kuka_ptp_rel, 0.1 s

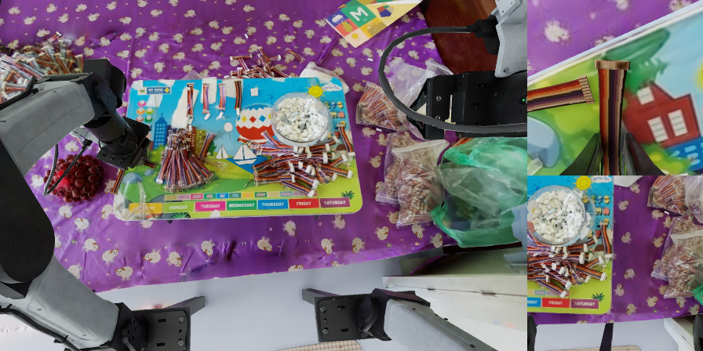R joints -13 78 99 -84 -7 -12, 278 -275 301, 46 2 -89, 1 -100 -1, 98. L joints 2 114 77 -53 0 -63, 359 242 13, 0 -1 -100, 91 -42 0, 15. Camera 91 -6 612, 33 -5 -94, -6 -100 3

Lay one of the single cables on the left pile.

L: PTP_REL {A1 0.01, A2 -0.77, A3 1.14, A4 -1.83, A5 0.04, A6 3.23}
L: GRIP(12.2)
